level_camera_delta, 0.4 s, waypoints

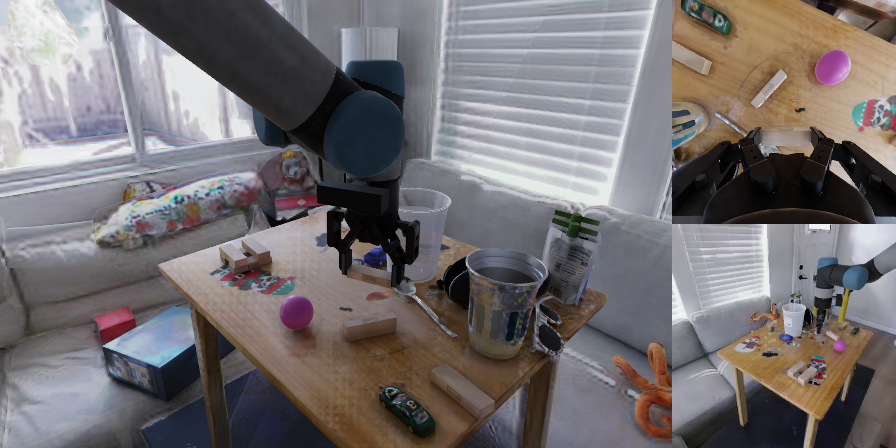R 47 328 583, -1 100 -1, -88 0 47, 72. Camera 388, -1 39 92, 100 2 0

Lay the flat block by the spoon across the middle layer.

R421497578500458499460
